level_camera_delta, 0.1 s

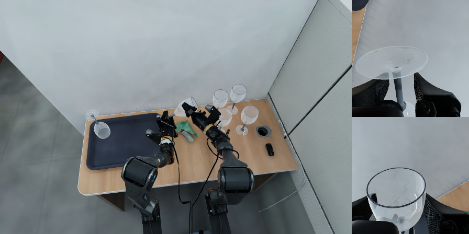R 40 805 562, -56 9 82, 44 88 20, 75. L -60 858 555, 1 6 100, -49 -87 6, 40. Camera 1047, -2 84 54, 100 3 0

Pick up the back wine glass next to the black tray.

R500500500500500500489 L500500500500500500494
